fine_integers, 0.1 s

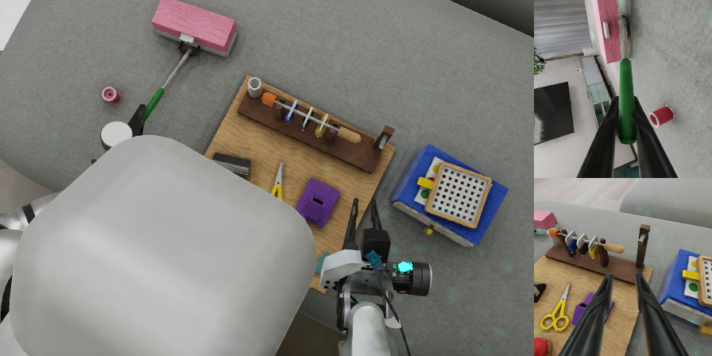R 262 -116 152, 86 39 -34, 42 -91 0, 19. L 237 224 64, 89 28 -37, -36 -8 -93, 11. Camera 114 -53 1007, 14 8 -99, 49 -87 0
26219,-11583,15159,-23332,-5142,-16402,1894,23746,22424,6364,-16212,12303,-7984,1088

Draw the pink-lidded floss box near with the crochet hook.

26224,-11580,15155,-23328,-5137,-16406,2020,20708,21890,6189,-16240,12390,-7935,0
